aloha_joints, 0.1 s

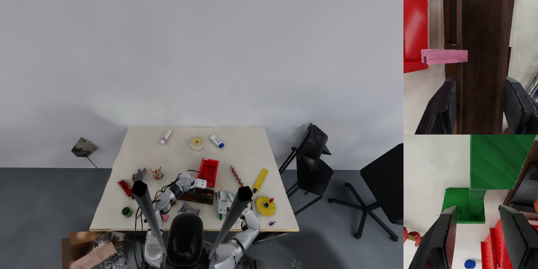R joints -72 -58 56 10 -46 -50 60, 331 -154 55, 34 0 -94, 1 100 0, 36. L joints -98 23 -76 44 -17 35 -73, 348 7 79, -2 -24 -97, -100 8 0, 37. Camera -49 -47 1061, 65 3 -76, 6 -100 1
[-1.715, 0.400, -1.326, 0.768, -0.296, 0.618, -1.273, 0.45, -1.264, -1.006, 0.971, 0.178, -0.806, -0.864, 1.054, 0.43]

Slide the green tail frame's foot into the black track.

[-1.715, 0.400, -1.326, 0.768, -0.296, 0.618, -1.273, 0.00, -1.253, -0.988, 0.981, 0.214, -0.853, -0.868, 1.008, 0.44]
